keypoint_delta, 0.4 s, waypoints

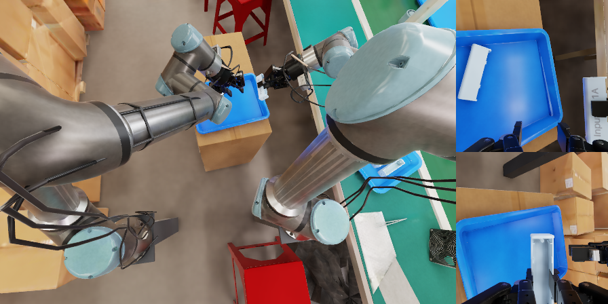R 175 667 472, -72 69 -8, -68 -73 -3, 23. L 70 672 446, 52 85 6, 85 -53 2, 47. Camera 764, 5 96 28, 100 -6 0

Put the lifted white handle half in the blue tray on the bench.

R652469440544523498569568515 L500553555378570473369500498
